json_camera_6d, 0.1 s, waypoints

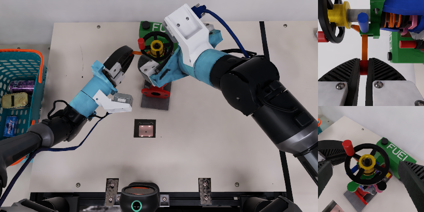R 12 -133 502, -49 -41 77, 78 -61 17, 93. L -83 -139 588, 60 -77 23, 0 28 96, 11. Camera 709, -1 -28 -96
{"right": {"position": [0.012, -0.133, 0.502], "rotation": [-0.397, -0.680, -0.617, 0.778, -0.605, 0.166], "gripper": 0.093}, "left": {"position": [-0.083, -0.139, 0.588], "rotation": [0.801, 0.574, -0.169, 0.001, 0.282, 0.959], "gripper": 0.011}}

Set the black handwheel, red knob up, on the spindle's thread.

{"right": {"position": [0.013, -0.131, 0.495], "rotation": [-0.387, -0.677, -0.626, 0.785, -0.598, 0.160], "gripper": 0.094}, "left": {"position": [-0.083, -0.139, 0.587], "rotation": [0.801, 0.574, -0.170, 0.001, 0.283, 0.959], "gripper": 0.000}}
